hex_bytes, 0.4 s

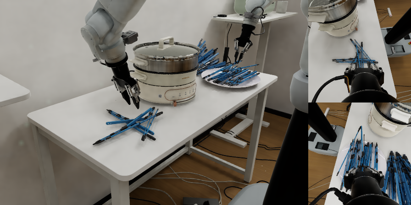R 430 378 1389, -26 94 -21, -83 -11 55, 13. L -69 380 851, 23 93 28, 70 4 -71, 43. Camera 483, 0 40 92, 100 0 0

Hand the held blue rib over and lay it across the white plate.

6AF7C68B98028007FCFFF68D7E988C7E480E800824
